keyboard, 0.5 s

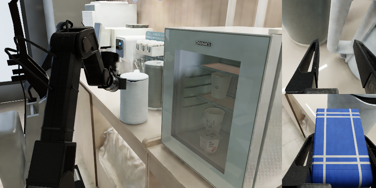R -101 278 892, 10 39 92, 99 0 -11, 52. L -70 333 1148, 91 40 -5, -5 -2 -100, 40. Camera 494, 0 33 94, 100 -1 0

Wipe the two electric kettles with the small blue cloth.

R> x41 L> d5 f6 s2 i1 e2 l2
